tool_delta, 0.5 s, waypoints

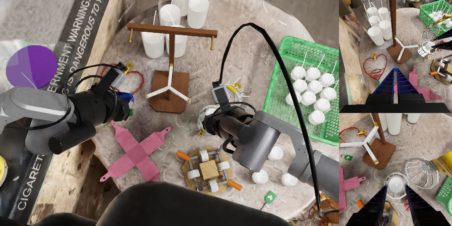R 141 806 267, -21 82 54, 93 0 36, 50. L -116 723 294, 46 71 54, 75 0 -66, 10. Camera 914, 0 95 32, 100 0 0

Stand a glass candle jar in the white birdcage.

R483501522500499500489 L500500500500500500490
